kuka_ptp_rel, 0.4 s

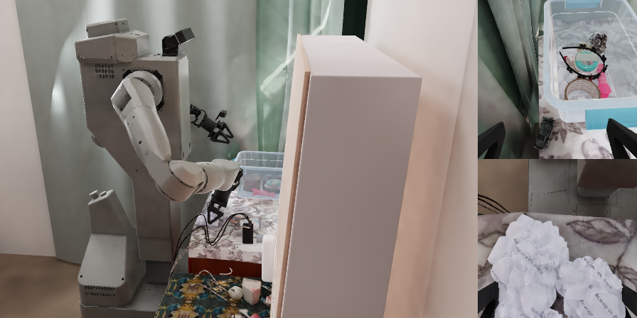R joints -53 -53 94 119 18 22 81, 263 -132 30, -41 -1 -91, -1 100 -1, 89. L joints -53 1 21 -155 7 44 18, 278 289 226, 84 -6 -53, -8 -100 -1, 89. Camera 560 -1747 873, -11 93 -34, 99 12 0

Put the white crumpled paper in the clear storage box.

R: PTP_REL {A1 -0.02, A2 0.07, A3 0.04, A4 -0.11, A5 0.04, A6 -0.16, A7 0.08}
R: GRIP(76.0)
L: GRIP(89.3)
